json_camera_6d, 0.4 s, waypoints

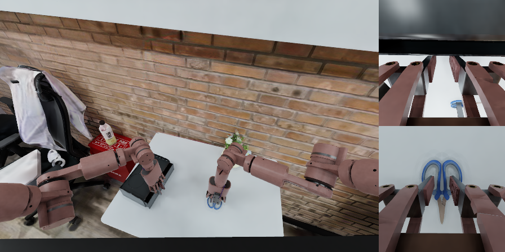R 125 366 804, 0 71 70, -96 -19 19, 27. L -141 317 813, 15 76 63, 41 -63 66, 23. Base. Camera 839, 0 -72 -69
{"right": {"position": [0.125, 0.366, 0.804], "rotation": [-0.268, 0.677, -0.686, -0.963, -0.187, 0.193], "gripper": 0.027}, "left": {"position": [-0.141, 0.317, 0.813], "rotation": [-0.899, -0.159, 0.409, 0.412, -0.627, 0.661], "gripper": 0.023}, "base": [0.000, 0.000, 0.000]}

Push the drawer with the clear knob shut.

{"right": {"position": [0.123, 0.363, 0.796], "rotation": [-0.264, 0.675, -0.689, -0.964, -0.184, 0.190], "gripper": 0.027}, "left": {"position": [-0.159, 0.311, 0.819], "rotation": [-0.899, -0.159, 0.409, 0.412, -0.627, 0.661], "gripper": 0.024}, "base": [0.000, 0.000, 0.000]}
